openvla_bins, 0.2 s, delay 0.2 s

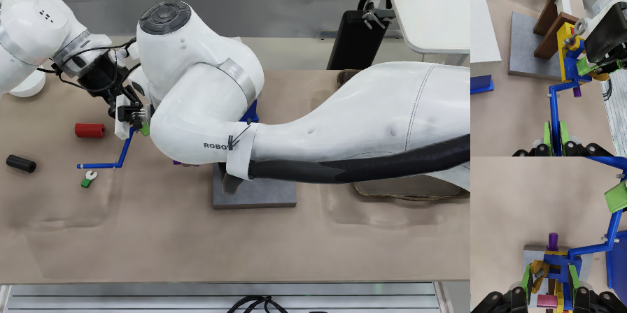R -92 -12 803, 0 48 88, -13 -87 48, 46. L -190 -63 851, 59 69 42, 6 48 -87, 10. Camera 858, 2 -51 -86

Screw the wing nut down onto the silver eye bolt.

128 129 130 128 128 128 136 128 128 128 128 128 128 0
